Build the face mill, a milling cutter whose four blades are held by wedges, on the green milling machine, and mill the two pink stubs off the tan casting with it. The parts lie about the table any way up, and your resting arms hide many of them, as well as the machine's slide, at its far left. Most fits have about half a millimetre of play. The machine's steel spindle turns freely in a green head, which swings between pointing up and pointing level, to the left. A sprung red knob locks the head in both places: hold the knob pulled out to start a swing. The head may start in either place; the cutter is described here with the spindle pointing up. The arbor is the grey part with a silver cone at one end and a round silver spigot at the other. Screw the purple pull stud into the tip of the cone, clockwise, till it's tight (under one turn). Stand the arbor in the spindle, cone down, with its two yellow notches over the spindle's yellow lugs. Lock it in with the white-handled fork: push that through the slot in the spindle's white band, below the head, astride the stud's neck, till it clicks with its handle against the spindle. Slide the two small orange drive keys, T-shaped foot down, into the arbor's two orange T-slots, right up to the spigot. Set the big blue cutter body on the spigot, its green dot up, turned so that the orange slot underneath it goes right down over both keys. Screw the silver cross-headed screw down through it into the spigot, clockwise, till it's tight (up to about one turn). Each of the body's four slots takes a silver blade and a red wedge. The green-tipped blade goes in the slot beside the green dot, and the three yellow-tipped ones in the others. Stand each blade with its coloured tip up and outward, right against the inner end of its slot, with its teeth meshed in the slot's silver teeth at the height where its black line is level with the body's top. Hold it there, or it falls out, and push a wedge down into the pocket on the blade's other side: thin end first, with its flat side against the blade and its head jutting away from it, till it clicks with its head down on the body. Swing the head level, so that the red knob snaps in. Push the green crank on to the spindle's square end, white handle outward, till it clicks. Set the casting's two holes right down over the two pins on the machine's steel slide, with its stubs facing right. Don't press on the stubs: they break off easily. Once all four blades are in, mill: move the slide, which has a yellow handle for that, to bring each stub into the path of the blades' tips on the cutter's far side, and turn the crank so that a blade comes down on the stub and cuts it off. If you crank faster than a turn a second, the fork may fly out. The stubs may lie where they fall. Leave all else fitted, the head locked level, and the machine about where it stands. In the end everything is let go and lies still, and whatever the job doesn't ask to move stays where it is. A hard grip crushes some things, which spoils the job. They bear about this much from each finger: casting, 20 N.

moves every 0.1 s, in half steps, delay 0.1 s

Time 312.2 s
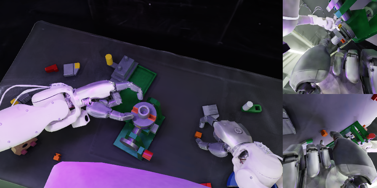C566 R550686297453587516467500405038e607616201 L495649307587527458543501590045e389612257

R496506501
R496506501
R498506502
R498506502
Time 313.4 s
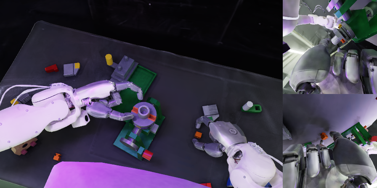C566 R548690298453587516467500405025e605619202 L495649307587527458543501590045e389612257

R500500500500500500491
R500500500500500500492
R500500500500500500492
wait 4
R516466497500502500492
R531434493500506500492
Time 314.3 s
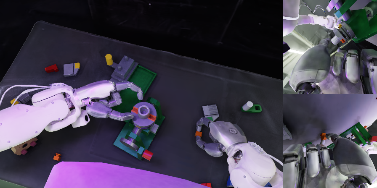C566 R548690298452587516467500405011e605619202 L495649307587527458543501590045e389612257

R536456496500508498492
R532488495500506498492
R527496494500506500492
R528494496500506502492
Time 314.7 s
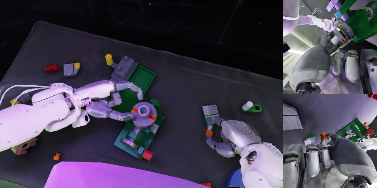C566 R555681296454587518463500407011e609613198 L495649307587527458543501590045e389612257

R528494496500506500492
R527496494502506500492
R525496494
R528498496500504500492
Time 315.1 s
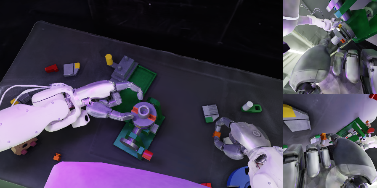C566 R561680295454587521459500409011e610610195 L495649307587527458543501590045e389612257

R528498496500506500492
R527498494500506500492
R527498494500506500492
R528500496500506500492
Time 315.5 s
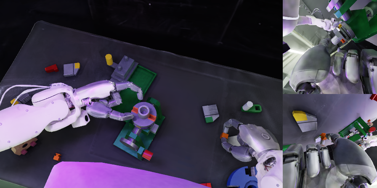C566 R567680294455587522455500410011e611608192 L495649307587527458543501590045e389612257

R528500496500506500492
R526498496500506500492
R528498496500506500492
R527500494502506500492
